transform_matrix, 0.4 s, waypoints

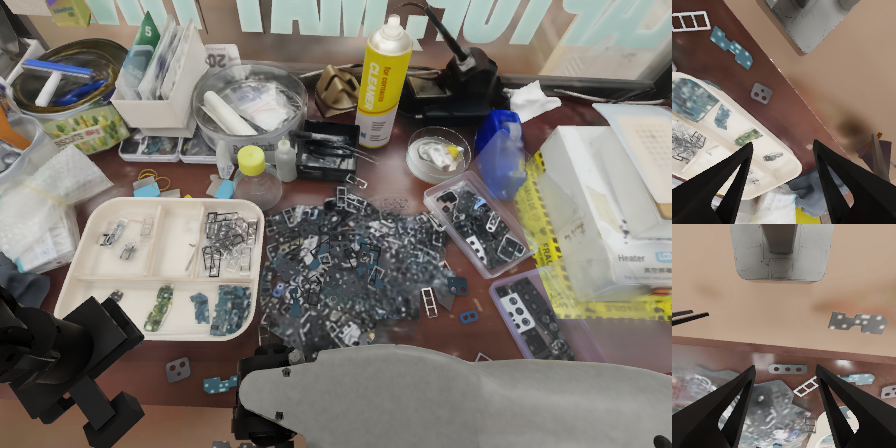R 336 28 25, -1 -1 -100, -2 100 -1, 73. L 387 248 89, 1 0 -100, -70 71 -1, 71. Camera 323 -8 586, 45 -6 -89, -4 -100 5
right matrix: -1.000 -0.024 -0.015 0.336 -0.024 1.000 -0.010 0.028 0.015 -0.010 -1.000 0.025; gripper: 0.073
left matrix: -0.709 -0.705 0.005 0.387 -0.705 0.709 -0.002 0.248 -0.002 -0.005 -1.000 0.089; gripper: 0.071

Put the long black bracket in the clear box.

right matrix: -1.000 -0.018 -0.009 0.340 -0.018 1.000 -0.003 0.030 0.009 -0.003 -1.000 0.026
left matrix: -0.709 -0.705 0.005 0.388 -0.705 0.709 -0.002 0.248 -0.002 -0.005 -1.000 0.089
